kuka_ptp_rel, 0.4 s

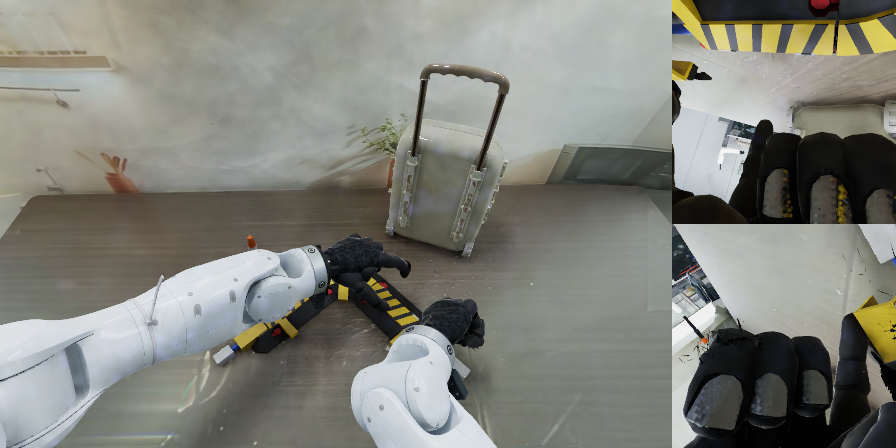R joints -98 -84 58 -104 -142 28 65, 380 -191 58, 12 -8 -99, -77 62 -14, 24, tips 9 -142 199, 9 -171 189, 3 -134 103, 12 -132 88, 23 -131 82. L joints 40 -69 -7 -63 27 -16 9, 474 -89 81, -36 -55 -75, 85 -52 -3, 65, tips -57 121 191, -49 198 187, -32 128 99, -19 132 92, -5 139 85. Camera 79 -11 700, 67 2 -74, 0 -100 -2

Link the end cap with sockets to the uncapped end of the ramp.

R: PTP_REL {A1 -0.14, A2 0.02, A3 0.01, A4 1.60, A5 0.58, A6 1.34, A7 -1.27}
R: GRIP(0.0)
L: GRIP(66.7)
